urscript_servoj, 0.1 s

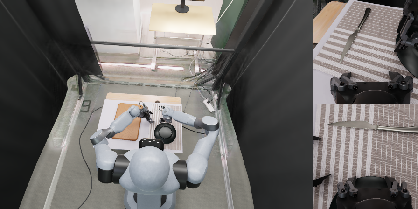R joints 10 64 -77 79 141 -26 50, 497 -92 12, 13 1 -99, 6 -100 0, 71. L joints 24 -62 26 -69 -11 29 41, 543 23 8, 20 -54 -82, -94 -34 -1, 90. Camera -84 -15 1417, 48 1 -88, 7 -100 3
servoj([0.1701, 1.1143, -1.3436, 1.3798, 2.4626, -0.4551, 0.8749]) # right
rq_move(53) # right
servoj([0.4116, -1.0805, 0.4568, -1.1963, -0.1962, 0.5103, 0.7155]) # left
rq_move(0) # left

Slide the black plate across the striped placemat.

servoj([0.1666, 1.1017, -1.3516, 1.4137, 2.4641, -0.4403, 0.8838]) # right
rq_move(56) # right
servoj([0.4125, -1.0814, 0.4608, -1.1926, -0.1944, 0.5158, 0.7156]) # left
